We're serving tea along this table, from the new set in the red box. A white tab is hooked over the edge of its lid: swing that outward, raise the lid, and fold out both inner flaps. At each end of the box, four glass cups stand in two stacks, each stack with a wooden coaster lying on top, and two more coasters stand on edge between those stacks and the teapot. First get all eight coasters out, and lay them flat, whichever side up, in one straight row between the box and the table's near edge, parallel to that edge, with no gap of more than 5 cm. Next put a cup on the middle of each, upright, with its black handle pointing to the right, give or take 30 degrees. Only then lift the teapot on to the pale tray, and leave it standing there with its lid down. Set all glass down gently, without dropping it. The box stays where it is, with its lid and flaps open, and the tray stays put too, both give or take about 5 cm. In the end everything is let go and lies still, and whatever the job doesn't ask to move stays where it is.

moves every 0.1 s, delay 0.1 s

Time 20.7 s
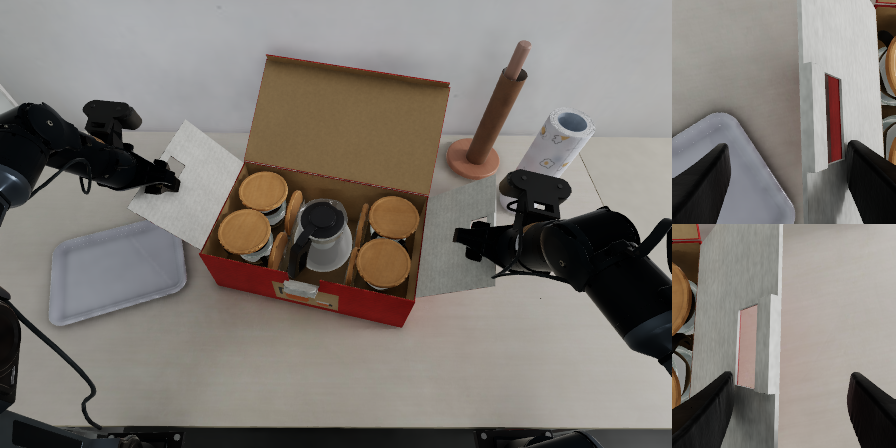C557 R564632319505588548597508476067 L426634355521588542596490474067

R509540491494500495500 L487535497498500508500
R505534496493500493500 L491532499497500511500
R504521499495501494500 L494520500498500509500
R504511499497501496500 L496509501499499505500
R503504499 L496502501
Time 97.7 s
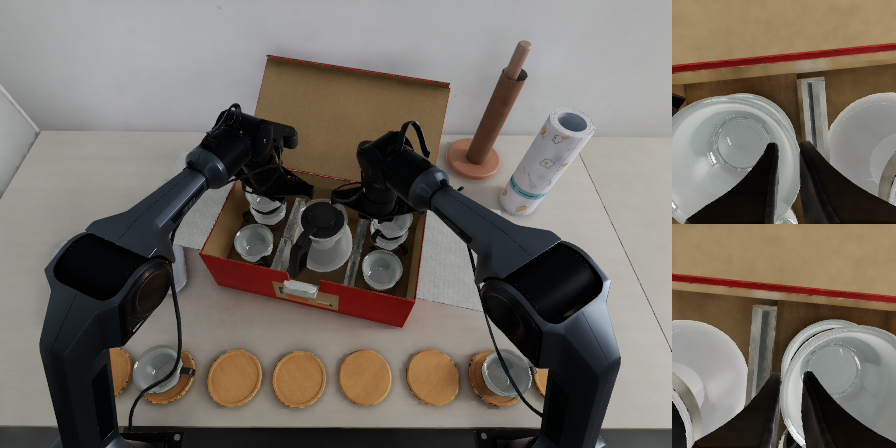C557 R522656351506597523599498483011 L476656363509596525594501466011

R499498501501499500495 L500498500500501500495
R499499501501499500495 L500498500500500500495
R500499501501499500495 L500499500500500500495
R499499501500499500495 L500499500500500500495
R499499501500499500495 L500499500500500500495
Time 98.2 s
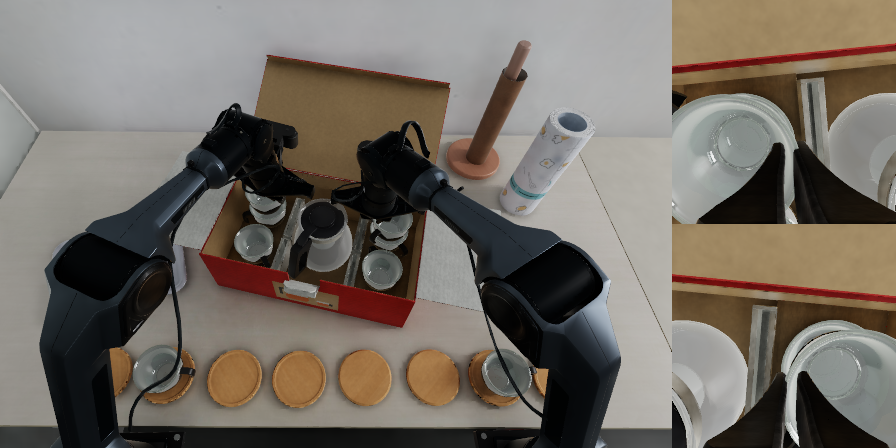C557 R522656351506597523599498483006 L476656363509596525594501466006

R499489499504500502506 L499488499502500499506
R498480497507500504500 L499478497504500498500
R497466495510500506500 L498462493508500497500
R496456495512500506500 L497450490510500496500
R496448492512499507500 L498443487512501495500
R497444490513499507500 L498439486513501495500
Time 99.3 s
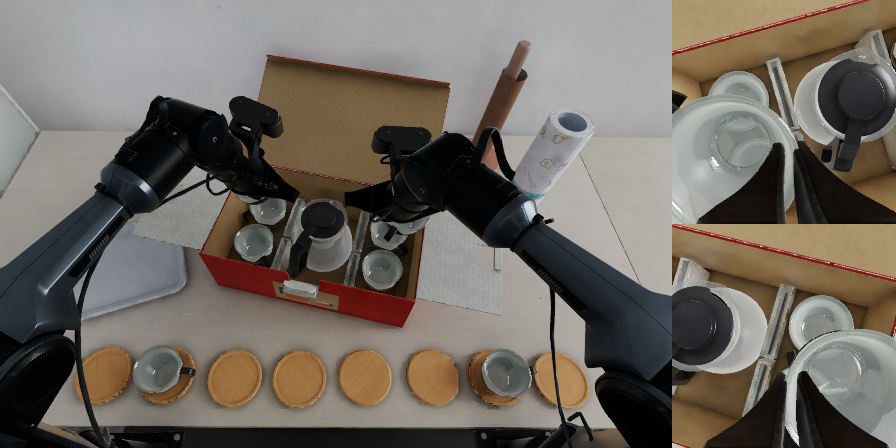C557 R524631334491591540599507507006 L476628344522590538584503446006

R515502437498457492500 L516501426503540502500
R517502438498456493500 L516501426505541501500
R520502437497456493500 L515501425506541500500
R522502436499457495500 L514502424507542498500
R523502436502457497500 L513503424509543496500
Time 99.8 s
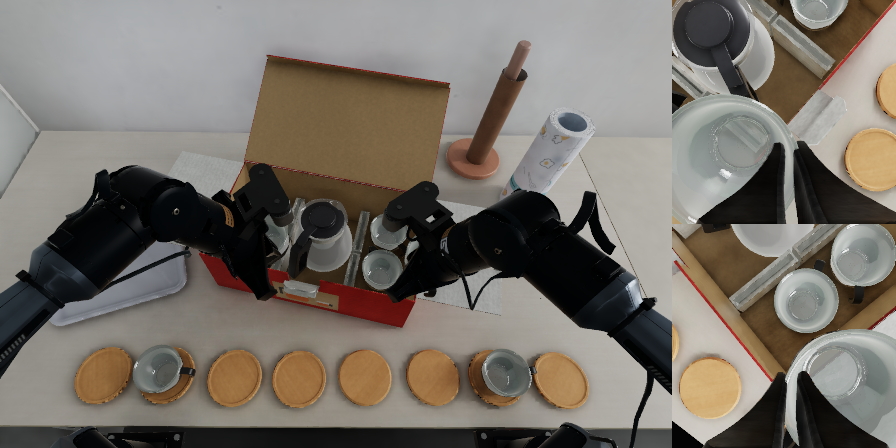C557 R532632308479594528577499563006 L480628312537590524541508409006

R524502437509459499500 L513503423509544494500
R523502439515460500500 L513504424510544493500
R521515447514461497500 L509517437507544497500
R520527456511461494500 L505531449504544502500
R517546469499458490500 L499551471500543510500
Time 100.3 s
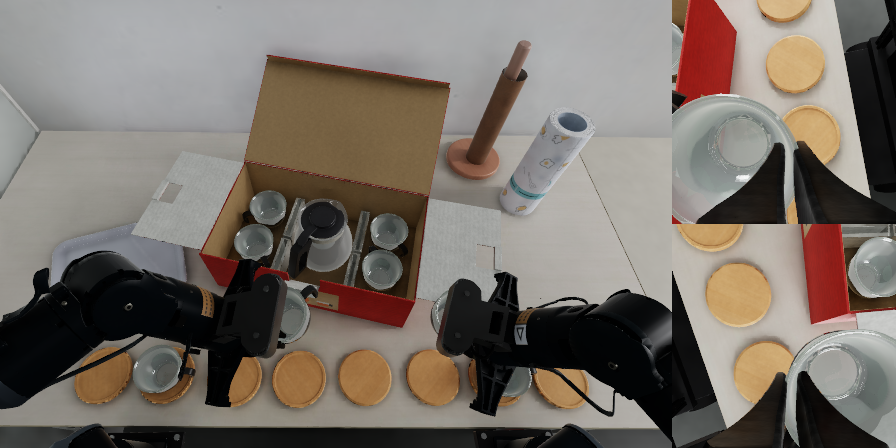C557 R543634283468591526530484594006 L484631282551586505480518404006

R514559478488456487500 L494566486497541517500
R511561484484457489500 L491569495496537519500
R509559487482460493500 L489566498496534519500
R506544492489471498500 L491551500497526514500
R503533496495479501500 L493539501498519510500
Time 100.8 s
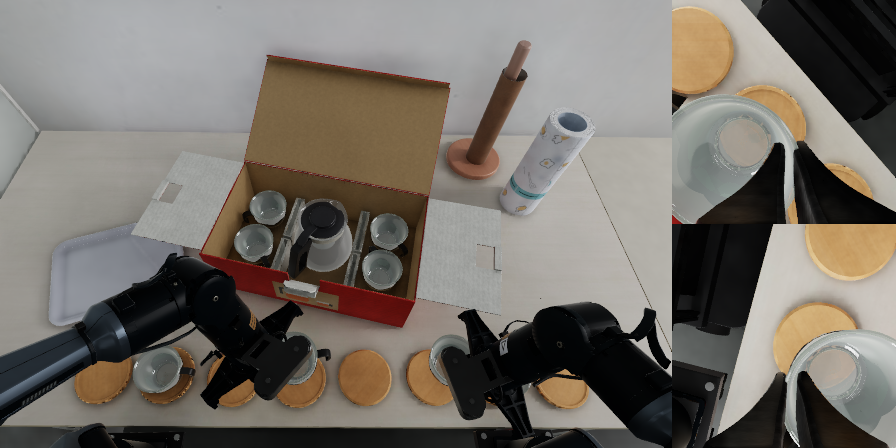C557 R550657274476597494471499596006 L481655277527594479430504428006

R500518499499490502500 L496523500499510506500
R498508500499496502500 L498512499499505503500
R497503500 L499506498
R497502499 L499504498
R497501499 L499504498
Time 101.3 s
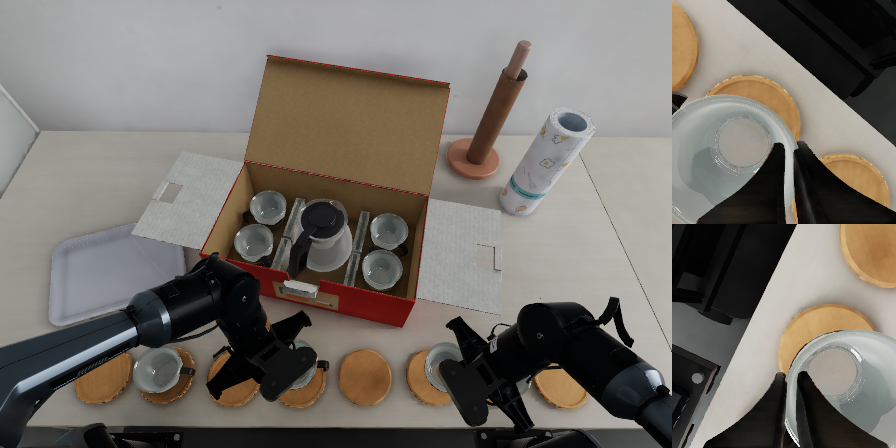C557 R551663274477597490458499591006 L480662278518595476422499437006

R497501499 L499503498
R498501499 L500503498
L500502498
L499502499
hold
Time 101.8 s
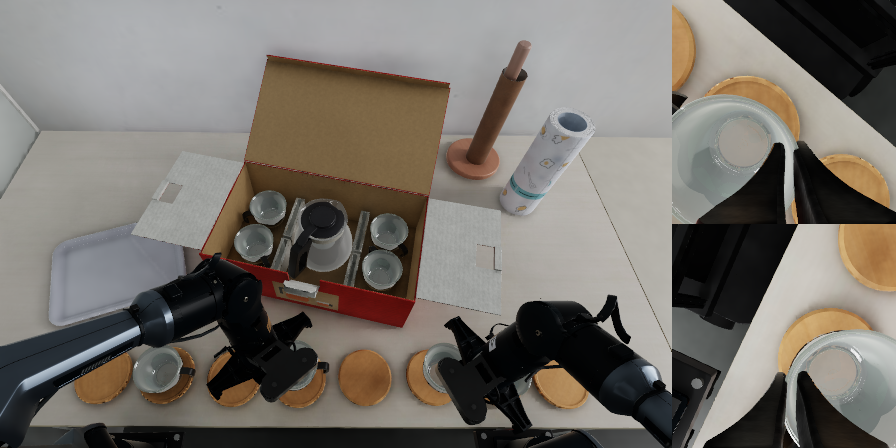C557 R550664274476596489459500591006 L480663278518595475422498438006

hold
hold
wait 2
R499510502 L503510500
R498521504 L505520499
R498521505 L505520499
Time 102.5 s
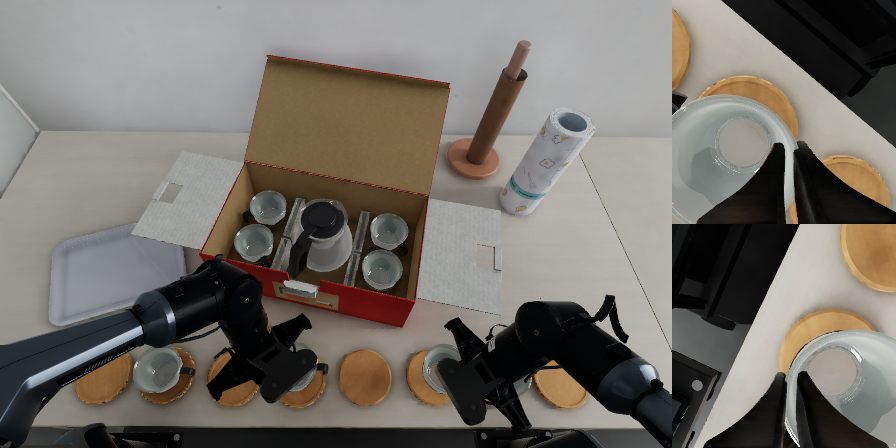C557 R550664274476596488459501591006 L479664278517595475422498438006

R498516505 L504515499
R499510503 L503509499
R499508501 L502507498
R499505500 L502505499
R499502500 L501502499
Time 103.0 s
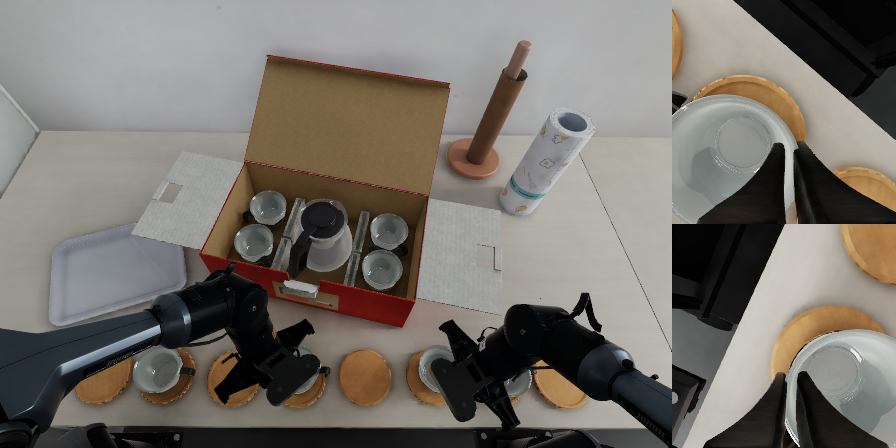C557 R550671275476596488460501592006 L480670278517595475422498437006

hold
hold
L501500498
L501500498
hold
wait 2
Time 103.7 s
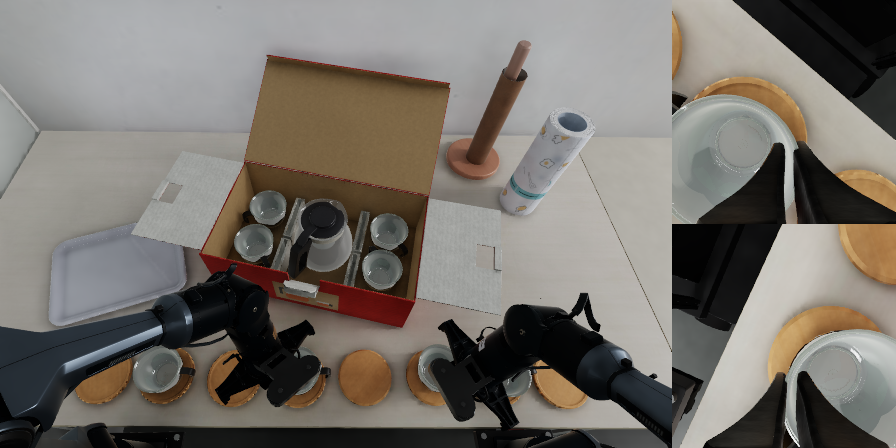C557 R550671276476596489460500592006 L481671278518595475422498438006

hold
R501501499500500500514 L500499500500500500515
R501501499500500500514 L500500500500500500515
R500500500500500500509 L500500500500500500509
hold
hold
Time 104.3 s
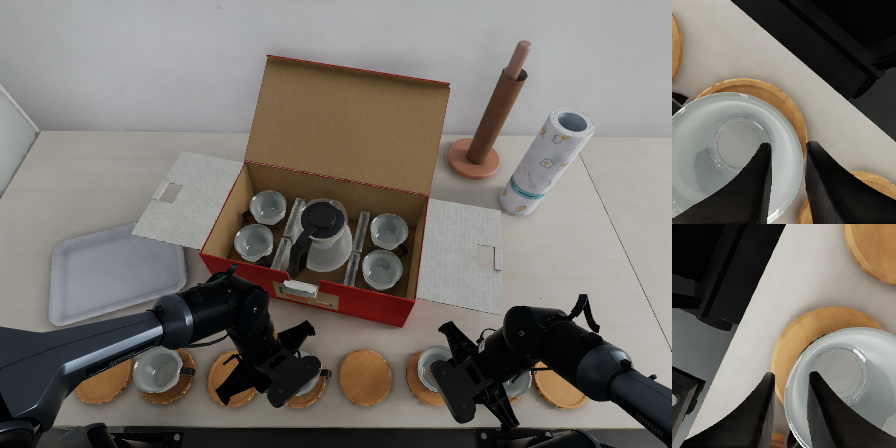C557 R550672275476596488459501591019 L481671277518595475422498438020

hold
R500483501502500501500 L500484500501500499500
R499467501503500503500 L500468500501500498500
R498451505505506505500 L501451506502495496500
R498445508506513505500 L502441513504490495500
R496448517506526505500 L504441529506478492500
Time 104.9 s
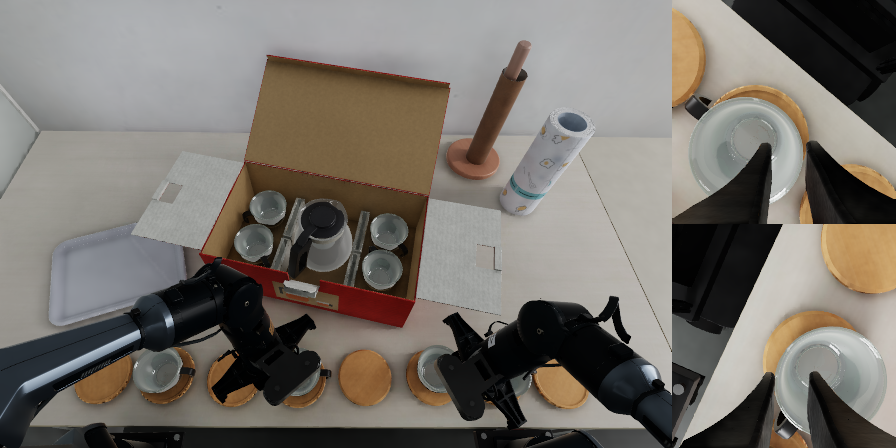C557 R549662277471596494462494592019 L482661278522595477423503436020

R495454523506536506500 L505444541508468490500
R493459533505543506500 L504456555506459492500
R490462539504547506500 L502465563503455494500
R486472553501548503500 L498479571500453498500
R483481566498548500500 L495490576497452501500
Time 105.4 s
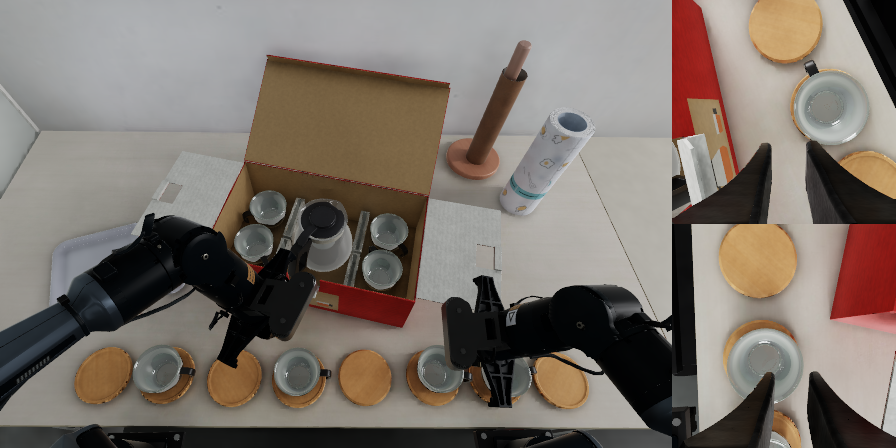C557 R545644288468593516513487598019 L485642296538593498462514409020

R481489576495547498500 L488497579495452501500
R480493579494546498500 L482498579495452501500
R481496576494546499500 L476498579496452500500
R482496572494547499500 L472498578496452500500
R485498559496548501500 L467500572496452499500
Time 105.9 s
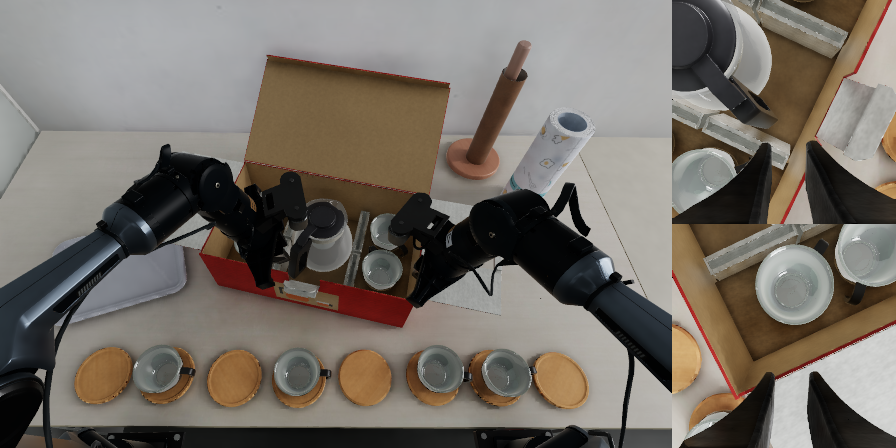C557 R537642315482596522565495576019 L481641323532594513519507402020

R490500547498549502500 L464501567495452499500
R493501535500545502500 L465503556495456499500
R495500529501541502500 L466504547495460499500
R497499522501532502500 L473503534496469499500
R499498516501524501500 L478502526497477500500
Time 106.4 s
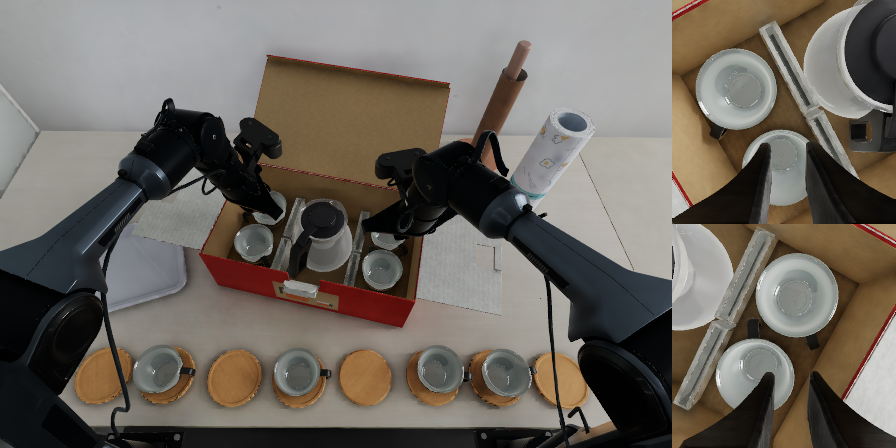C557 R532644335496597525598499521019 L470643349520595524574501433020

R500496509501513500500 L485500515498486500500
R502495505501507500500 L490498508499493501500
R503495502501503499500 L493498504500497501500
R503495502 L494497504
R503495502 L494497504
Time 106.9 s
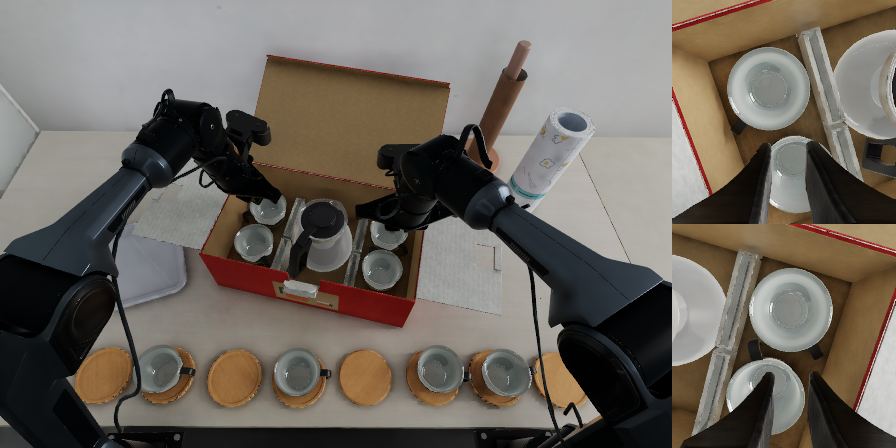C557 R530645338500597525600500502019 L466644355517596524585498448020

R502495502 L494498504
R502496501 L495498503
R501497501 L497499502
R501498500
hold
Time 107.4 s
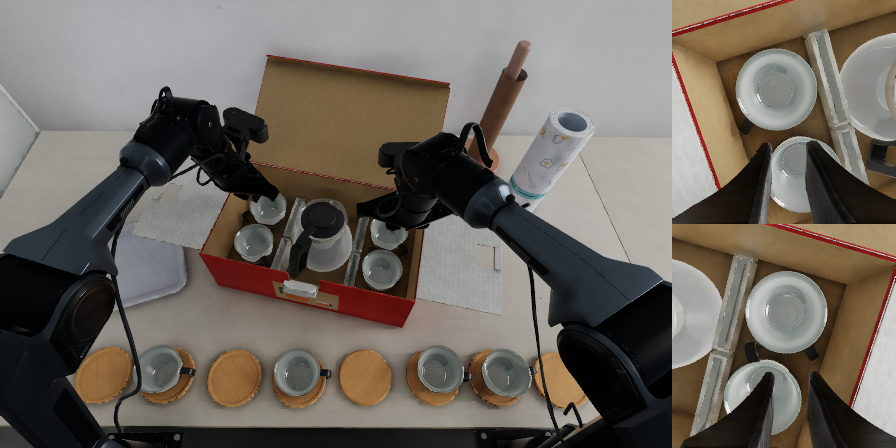C557 R531644339501597526600499501019 L465643356516596525586499449020

hold
hold
R494510505498495500500 L507511503499502501500
R488522511495490500500 L514523506498503502500
R482535517493485500500 L522534510497505503500
R478543520491482500500 L528540512497507503500
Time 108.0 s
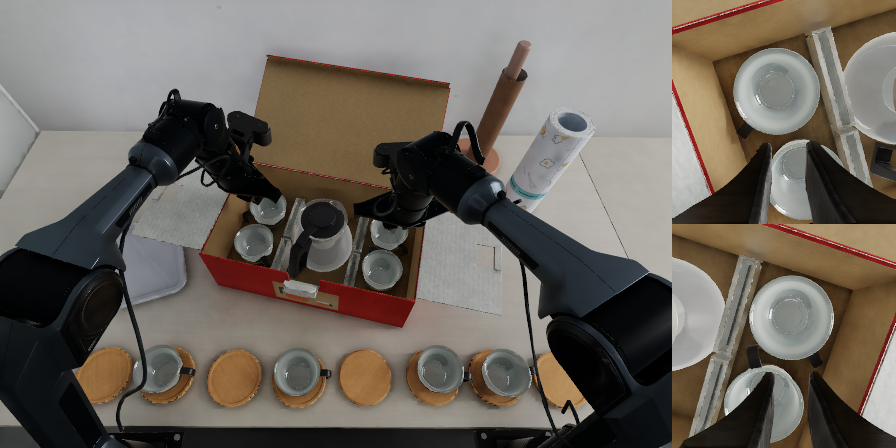C557 R529647341501597523600498506019 L466648357514597522585499448020

R480539519493484501500 L528535513498507503500
R483533518495487502500 L524529512498506502500
R489519512497492502500 L516516508500504501500
R494509508499496502500 L509506504
R497503505 L505500501
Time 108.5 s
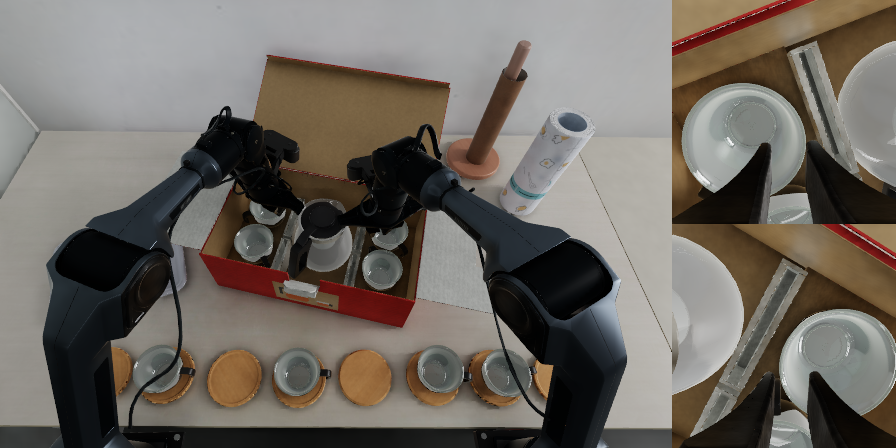C557 R523661346498599513597499524019 L474661360512598516582499443020

R499501503 L505497501
R499501503 L505498501
R500502503 L505498501
R499501502 L504498501
R499501502 L503498501
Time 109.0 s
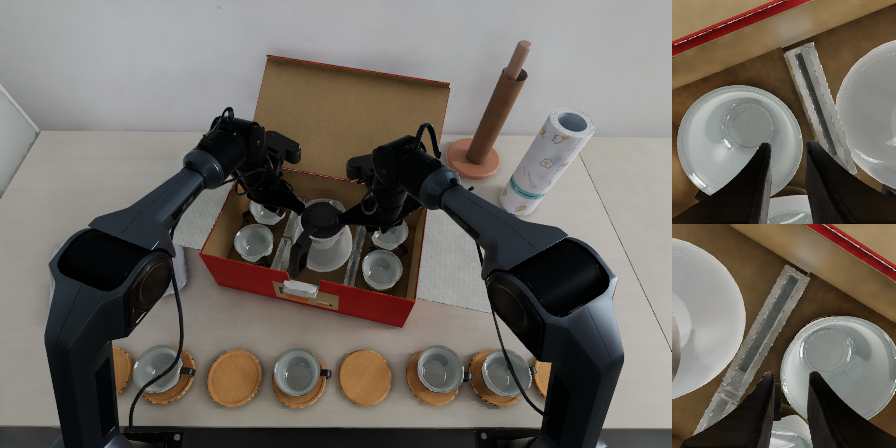C557 R523661347497599513597500525019 L474662360512598516582500442020

L501498501
L501498501
hold
hold
hold
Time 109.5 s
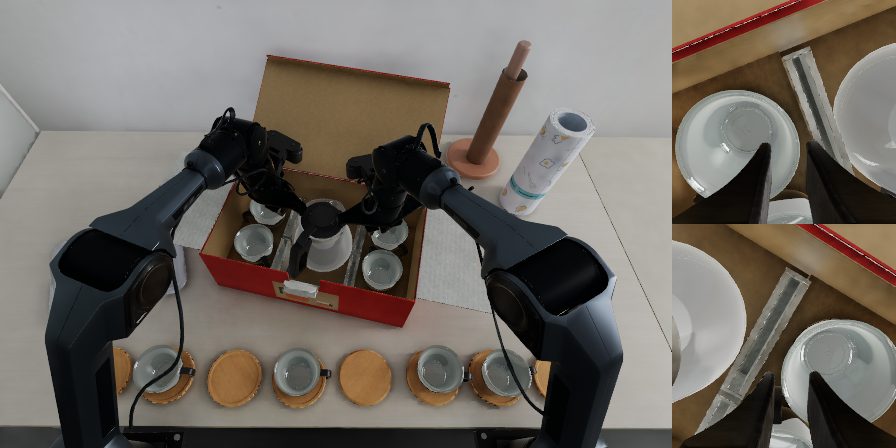C557 R523661347496599513597500525019 L475661360512598516581500442020

hold
R500507500497500499500 L501506500498501501500
R499513499494501497500 L501513499496501502500
R500517498494501497500 L501518498496501502500
R501518495495501497500 L499522496496500502500
R502512494496500498500 L498517496497500502500
R501506495 L498512496
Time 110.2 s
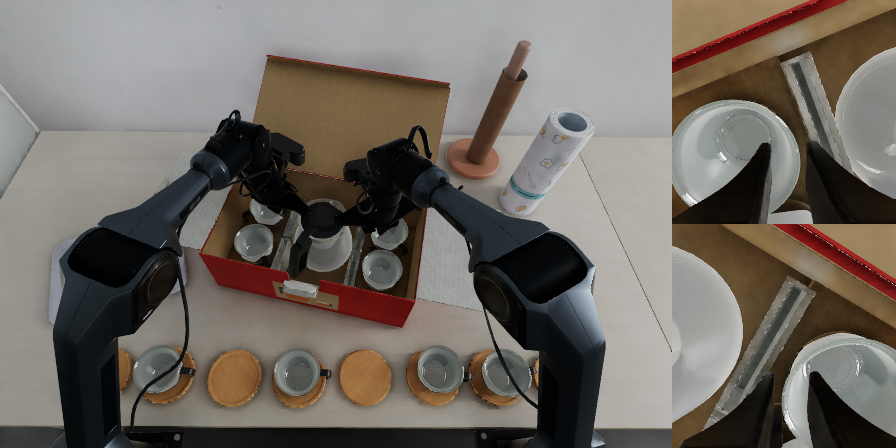C557 R522666349498599510597500525019 L476664361511598516581500441020

R501503494 L499509497
R501502495 L499508497
R501502495 L499508497
R501502495 L498508497
R501502495 L499507497
R501502496 L499505498
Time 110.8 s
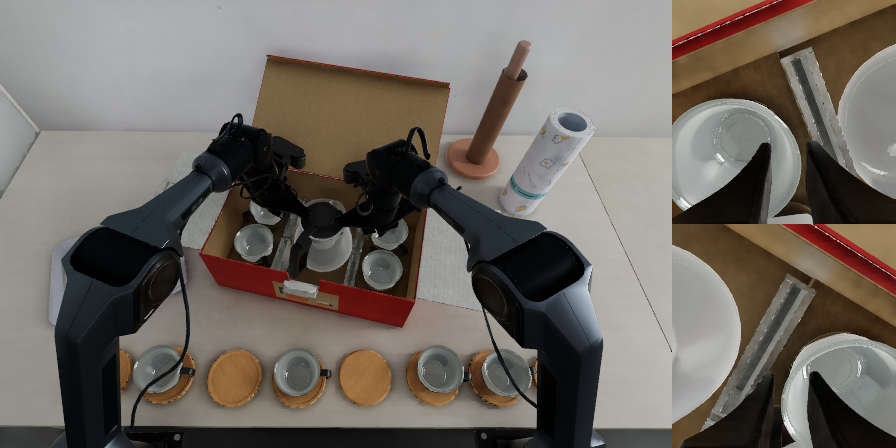C557 R522667348498600509597500525019 L476666361510598515581500441020

R500502496 L499502499
R500501497
R500501498
hold
hold
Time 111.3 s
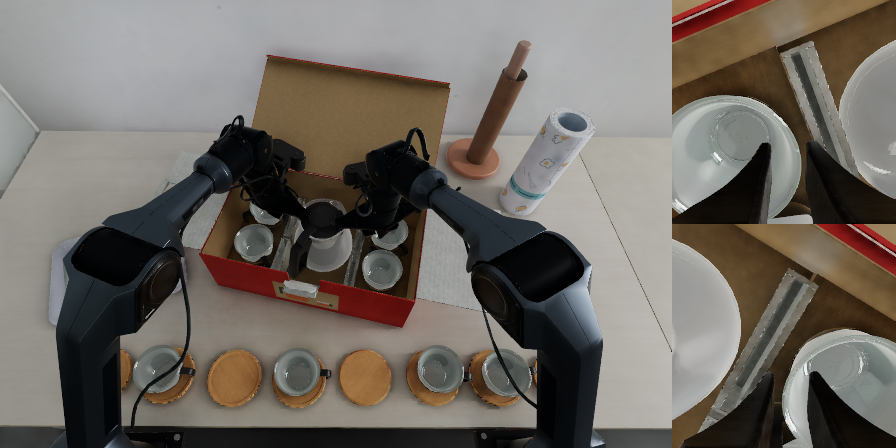C557 R522667348498600508597499525019 L475667360510599514581500441020

hold
R500500500500500500495 L500499500500500499495
R500500500500500500495 L500500500500500499495
R500500500500500500492 L500499500500500500492
R500500500500500500494 L500499501500500500493
R500500500500500500495 L500499501500500500495
R500500500500500500495 L500499501500500500495
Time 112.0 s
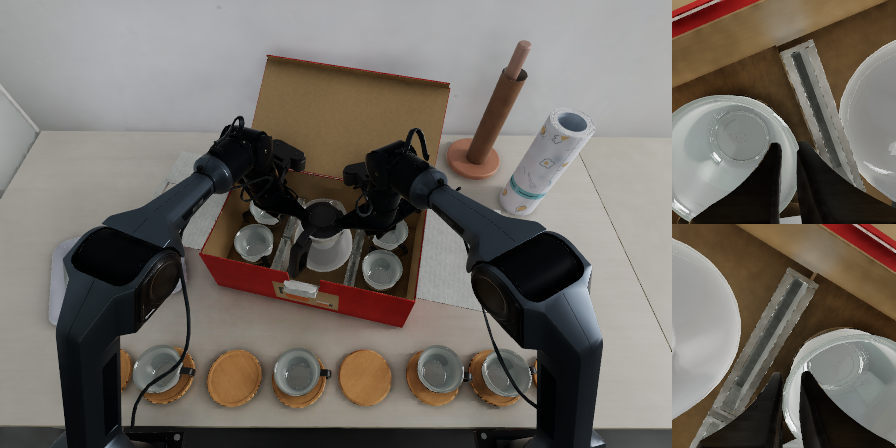C557 R522667348499600508597499525009 L475667360510599514581500441008

R500500500500500500495 L500499501500500500495
R500500500500500500495 L500499500500500500495
R500500501501500500495
R500500501501500500495
R500500501501500500495 L500499500500500500506
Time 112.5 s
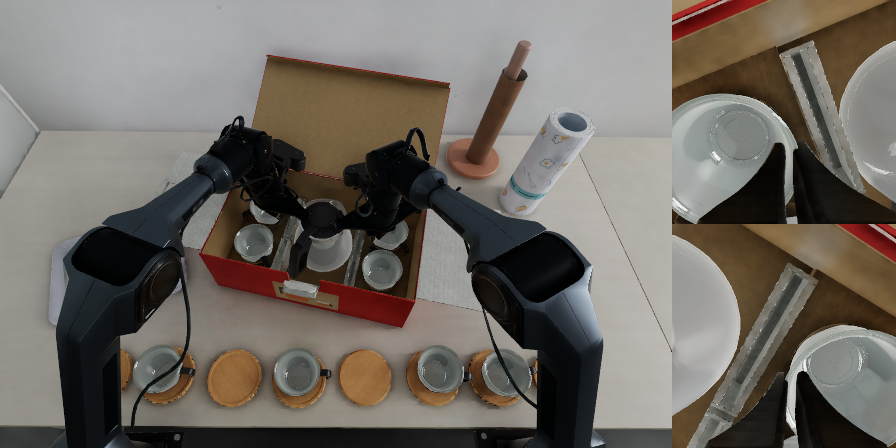C557 R522667347499600507597499525005 L475667360510599514581500441005

R499493499503500502506 L500489499503500498500
R499486498506500503500 L499479497507500497500
R498478497507500504500 L499463495510500495500
R497469500509500505500 L500449495513500494500
R496458502510501506500 L500440493514500494500
R496451501511501506500 L499436490514500493500
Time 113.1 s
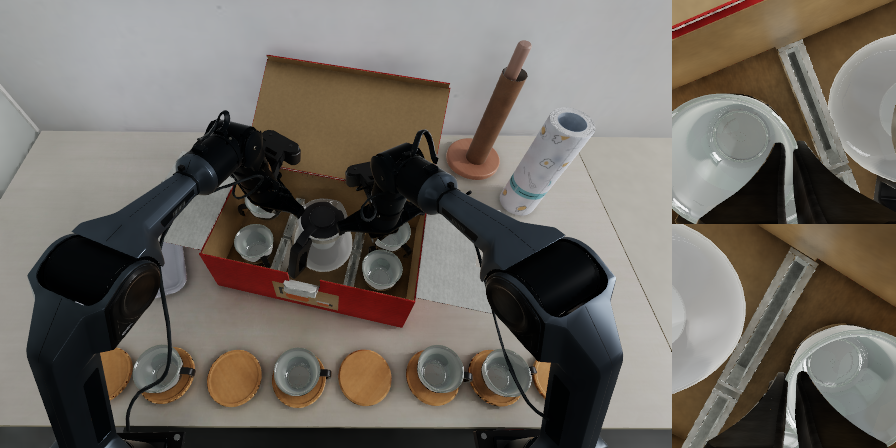C557 R523663345496599512597500526005 L475656358513597522581502441006

R496448500512501507500 L496438487513496493500
R496447498512500507500 L493441484512493493500
R496447496512500507500 L485460481507481492500
R497447496513500508500 L477478479502470492500
R496452488512498507500 L470492477498461491500
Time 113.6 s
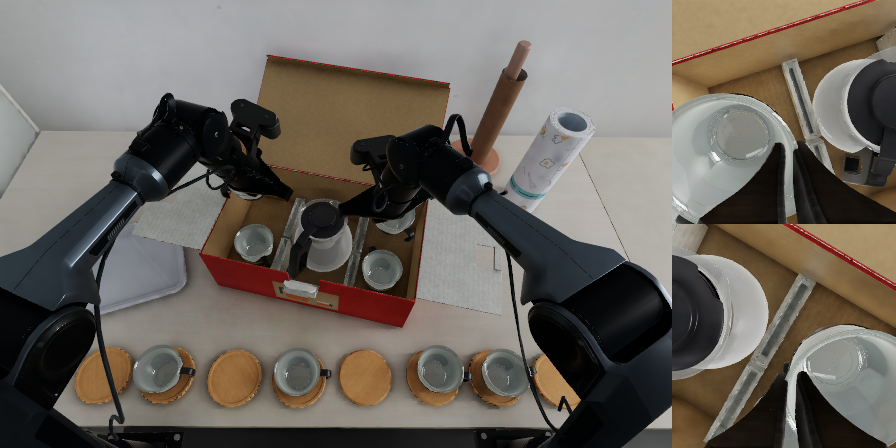C557 R521644343489596526597504526005 L471634352518591537587503452006

R495456480511495506500 L467497476497457490500
R493470467507490503500 L466496475498455490500
R491482457504485501500 L465495475498454490500
R490491451503483499500 L463495474499454490500
R490494449502482499500 L460496471499454490500
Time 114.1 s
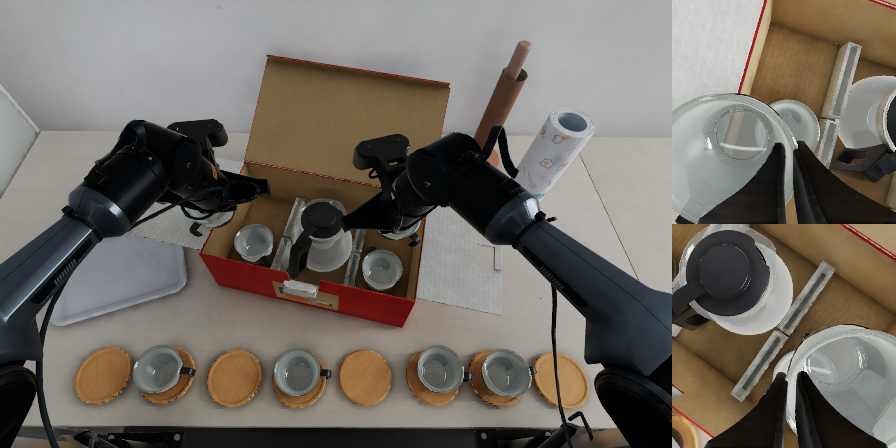C557 R520633330482594531593506536005 L458632341504592540599491510006

R490494449502482499500 L456497469501453490500
R490493450503481500500 L453498468503453490500
R491493449503481500500 L451498467505453490500
R491494449502481501500 L450498467506454490500
R492495449502482501500 L450499467505454490500
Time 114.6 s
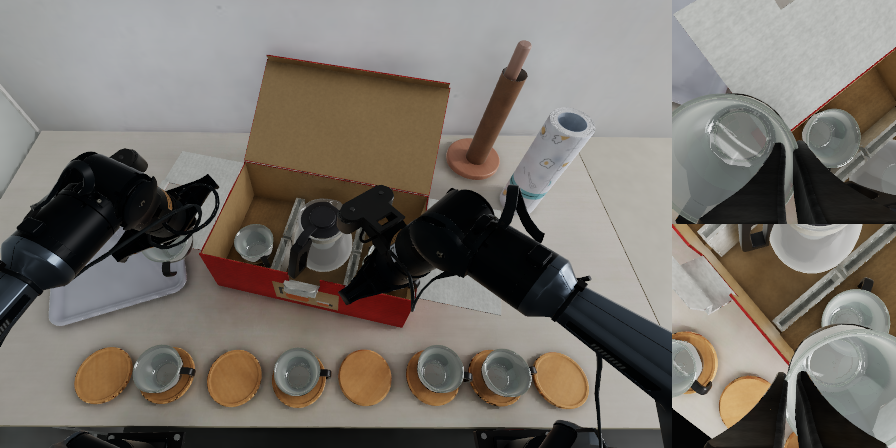C557 R516634307478594525581504559005 L441631329490591540571478567006

R492496448502482501500 L450500466505454490500
R493503449501481500500 L450512463501454491500
R494509450500480498500 L449523460497455492500
R497523460499481495500 L451537458490459493500
R498533468499482493500 L454546457487462493500
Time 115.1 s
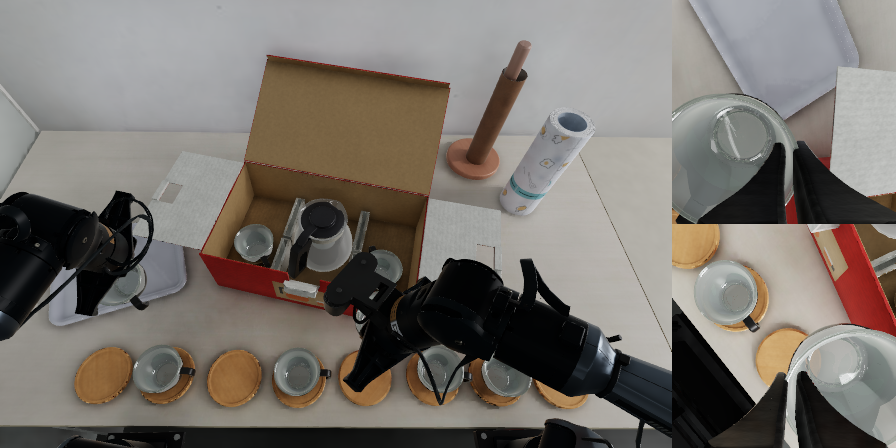C557 R513637285475595516562503578005 L420634315477592532512471595006

R498541480499483492500 L458551456485464493500
R497546488498484491500 L460554457484465492500
R497546494498486491500 L463553461485467492500
R497544495498487491500 L465550464486469492500
R497534496498490494500 L473540472490475494500
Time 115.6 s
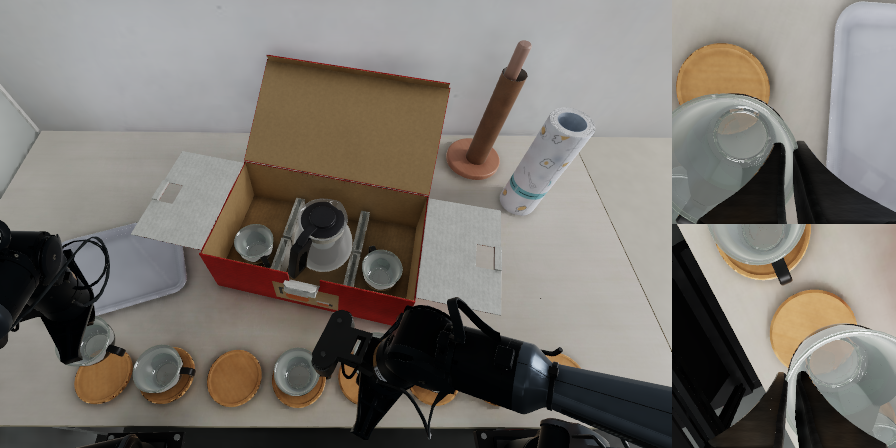C557 R515656276487599506545500590005 L402654298478597499462493592006

R496526497499491496500 L480531478492481495500
R495513500500495499500 L490518487496489497500
R495505502501497500500 L497510493498494498500
R496500502 L501506496499497499500
R496499502 L502505496
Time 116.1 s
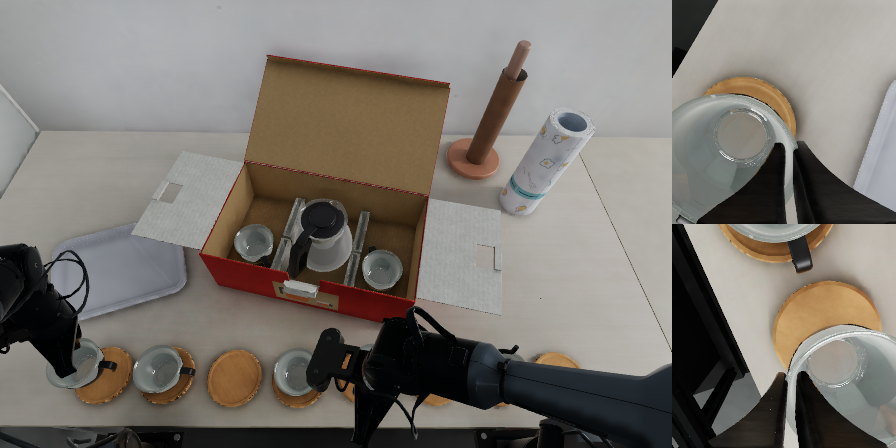C557 R515664274494600503537500593005 L394662292483598488445501583006

R496498502 L502505497
R496498503 L502505496
R496499503 L502504497
R497499502 L501502498
R497498502
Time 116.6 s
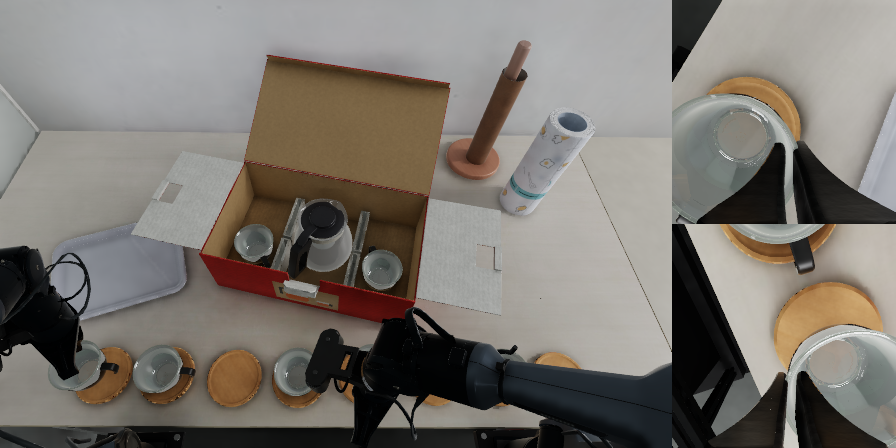C557 R515664274493600503537500593005 L395663291484598487444502583006

R498498502
R498498501
R499499501
hold
hold
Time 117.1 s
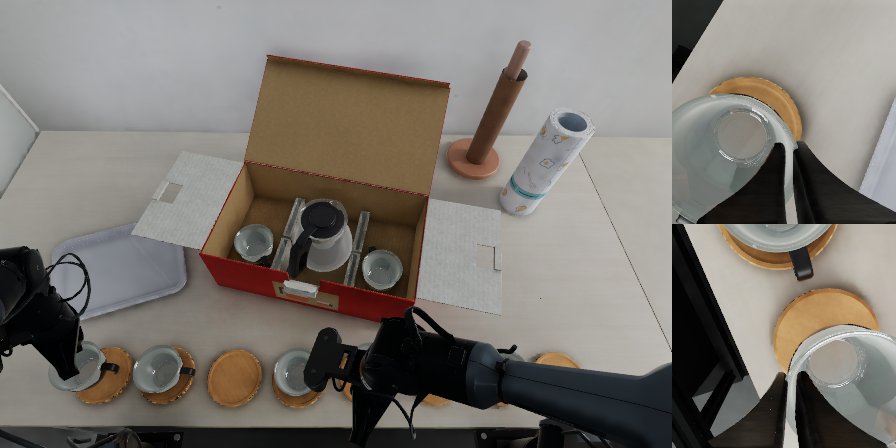C557 R514664275492600503537500593005 L395663291484598487444502583006

hold
R499510501 L502511502
R497520502 L504521504
R497520502 L503521504
R500517500 L502515504
R502512499 L500510502
R503511498 L500508501
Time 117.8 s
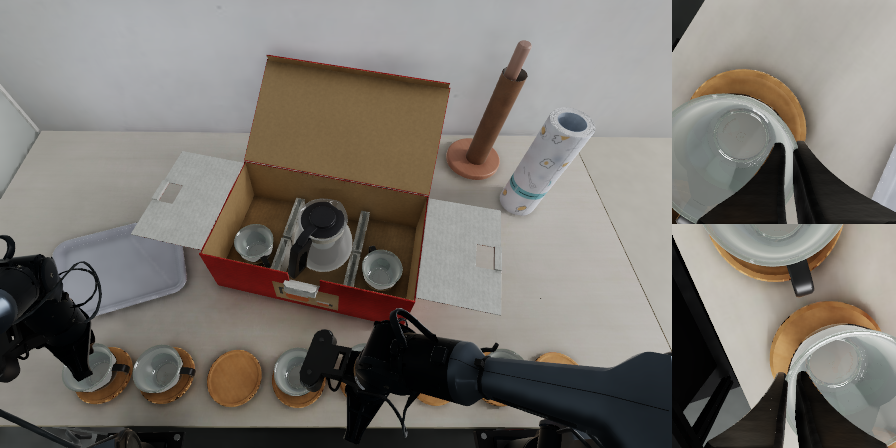C557 R512669276492600504536499593005 L396670292485598487442502581006

R504508498 L499505501
R504505498 L499502501
R504504498
R504503498
R504503498
R504503498
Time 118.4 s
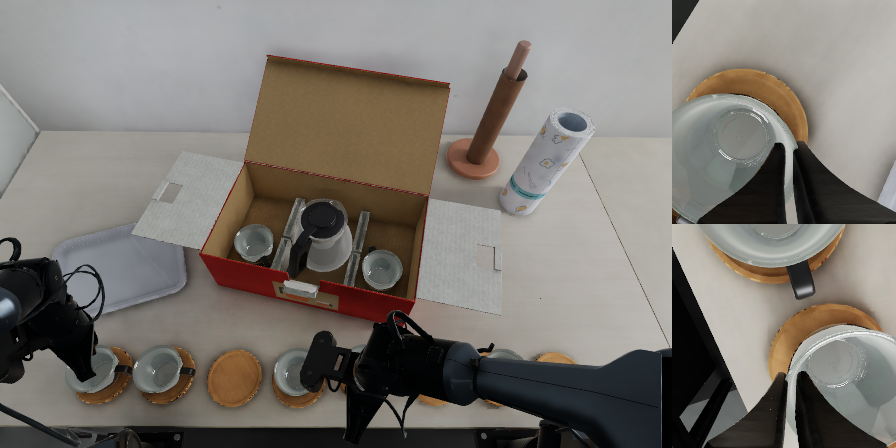C557 R512671276492600504536499593005 L396671292485598487442502581006

R503503498
R501501499
hold
hold
R501501499499500500515 L500500499499500500515
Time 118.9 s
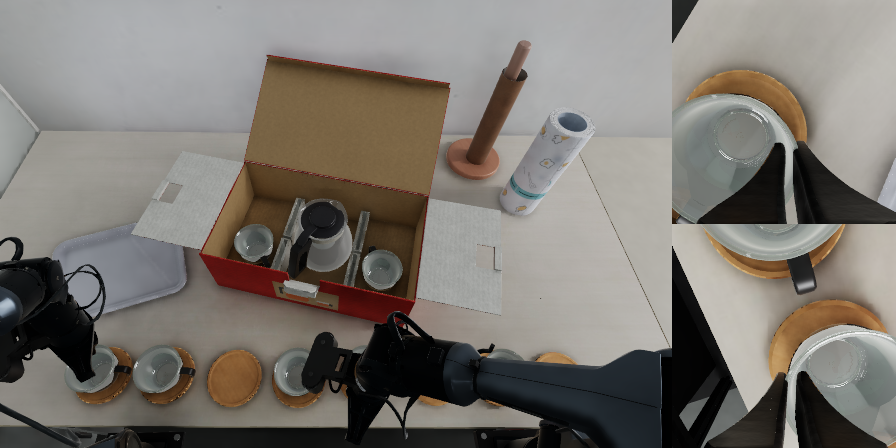C557 R513671275492600504536499593005 L396671292484598487443502582006

R501501499499500500515 L500500499499500500515
R500500499500500500509 L500500500500500500509
hold
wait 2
R500493500 L501482501502500501500
R500486500 L500466501503500502500
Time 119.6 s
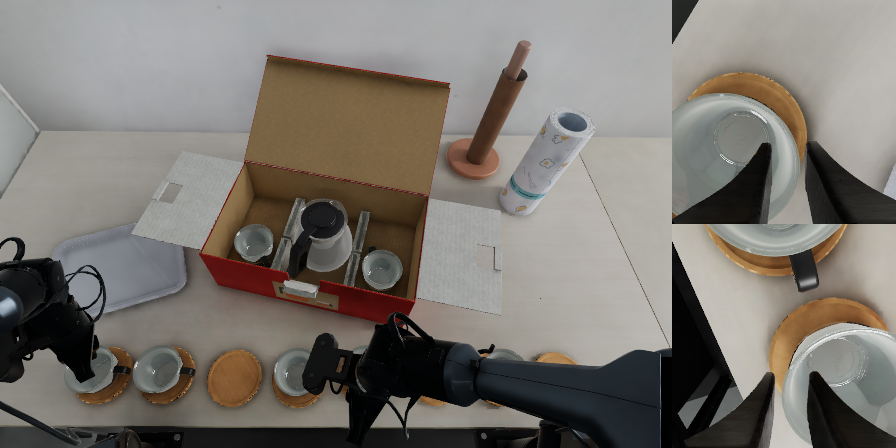C557 R513671275493600503535499594019 L396671292484598486443502582020

R500475500 L500445502507504505500
R500466500 L501432502510508507500
R501462502500503501500 L502431503514518511500
R502460503500505501500 L502435503517526515500
R504462508502510503500 L506443510517534516500
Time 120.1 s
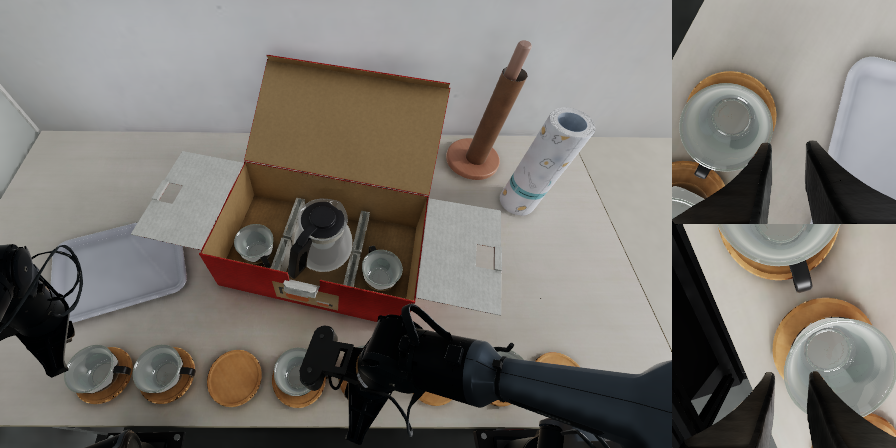C557 R512662275491600504536500593019 L396649294473596504454484587020

R505463512503515504500 L509448516515539516500
R507465517504520505500 L519463529507544512500
R507465521505523506500 L528476540500546509500
R510468527505525506500 L535486549496547505500
R512471532505526505500 L539492551494547503500
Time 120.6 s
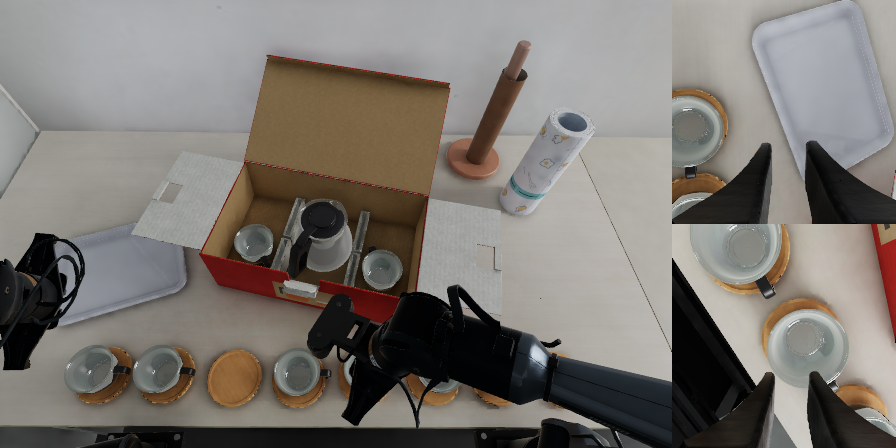C557 R513650279487599509554499584019 L401634301468590531505469595020

R514478537504526504500 L542495551493548503500
R515483540504525503500 L545497549493548504500
R515489542503524502500 L553495543496548505500
R516493543503523501500 L560495537497548505500
R516497543502524500500 L567494533499548505500
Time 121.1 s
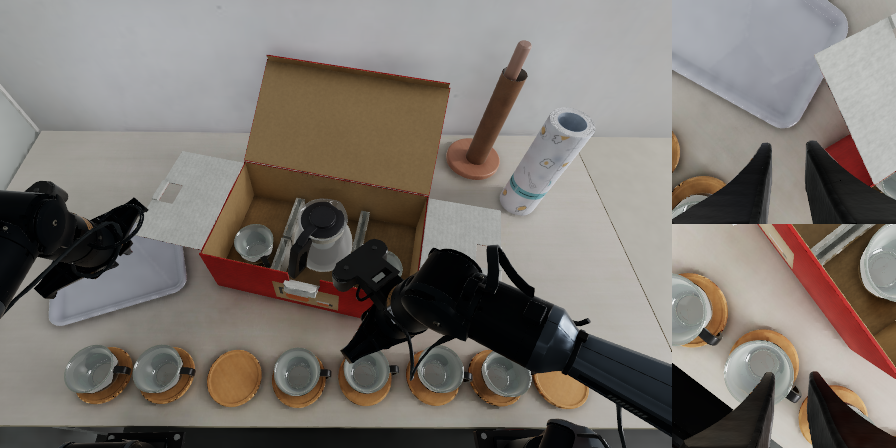C557 R518642295486597520582500558019 L421634321488593534570483569020

R515498543502525500500 L570494530500547505500
R512499539502525500500 L569496527500547505500
R511499535502525500500 L567497526500547505500
R509500529502523500500 L555503520499547506500
R508500524502522500500 L543510514498547507500
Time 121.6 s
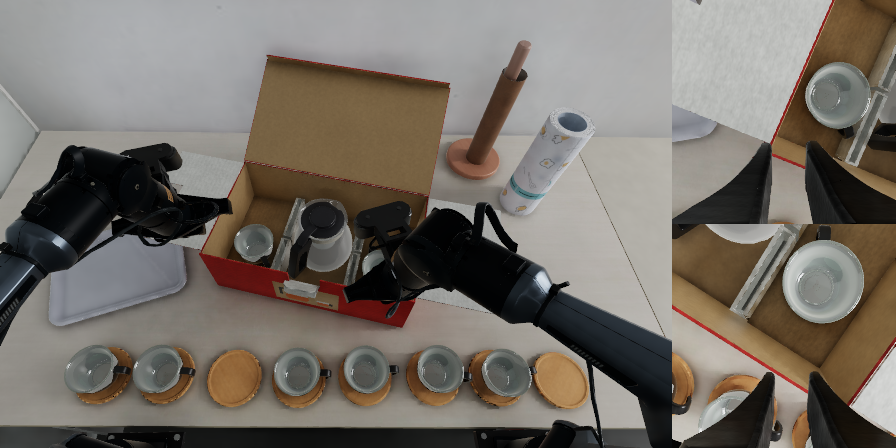C557 R523643309493597524595499530019 L446635331503594534598491517020

R507500519502518500500 L527516507497544507500
R506499516501516500500 L517518503497540507500
R506498512501512500500 L511514501498531505500
R505498510501510500500 L507509501499523503500
R505498506501506499500 L505503501500513501500
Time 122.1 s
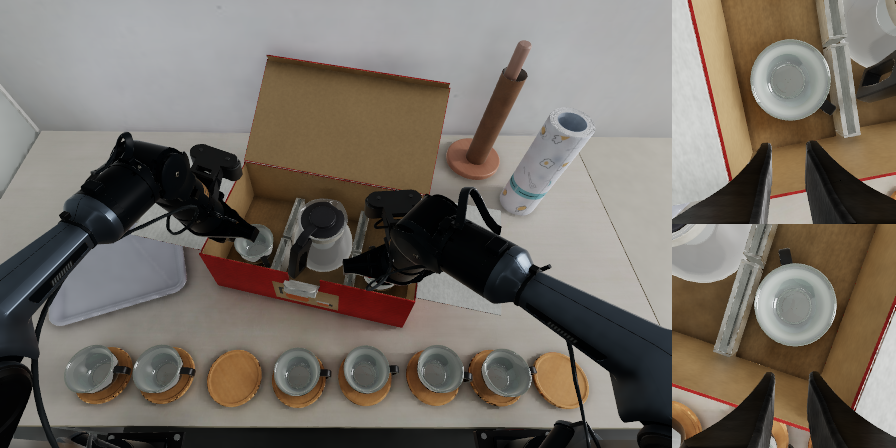C557 R525644316499597526600500505019 L457643334511597523590500456020

R504497505501503499500 L503499502501506500500
R503497504 L502497502
R503497504 L502497502
R503497503 L502497502
R503497503 L502497502
R503497502 L502497502
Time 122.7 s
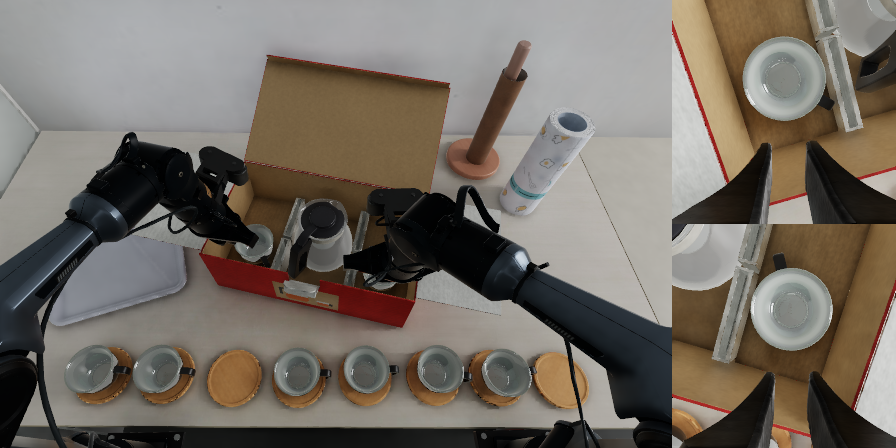C557 R525644316499596527600500502019 L458644334512597522586501449020

R503498501 L502497502
R502499501 L501497501
L501498501
hold
hold
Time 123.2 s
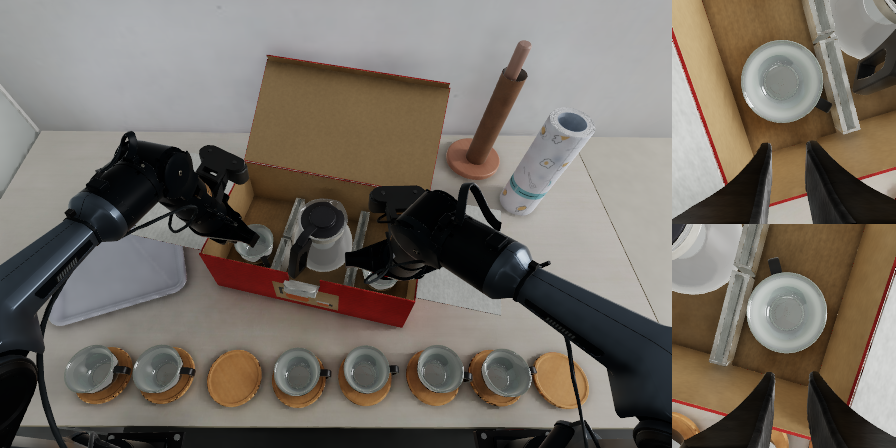C557 R526643317500596527600499501019 L458643334513597522586500449020

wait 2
R495511505495496499500 L508511505496494500500
R489521510491491498500 L516522510493489501500
R483534515486486498500 L526534515490483502500
R478542516484483499500 L529542516489480504500
R479539515485484501500 L526539515491481504500
R481534513487485502500 L522534512492484504500
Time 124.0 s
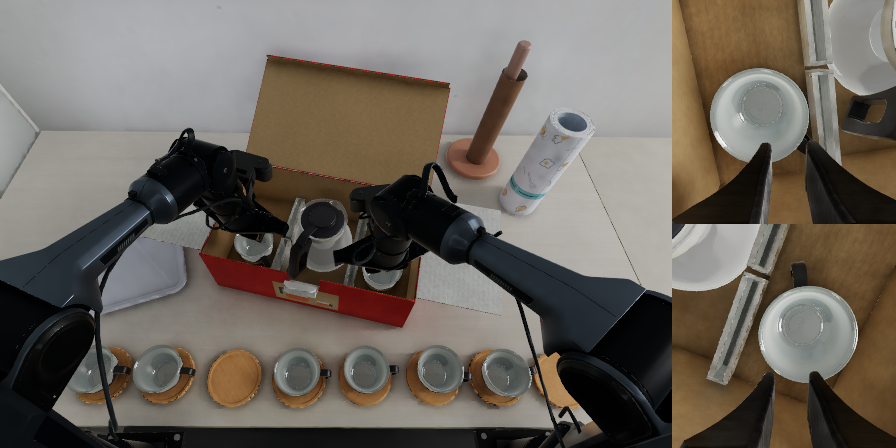C557 R521655323501599513599498515019 L468654340509599515594497465020

R487519507492491502500 L512521506495490504500
R493508502496495502500 L503510501497495503500
R496501498499498502500 L498503498498498503500
R497498498 L497501498
R497499498 L497501498
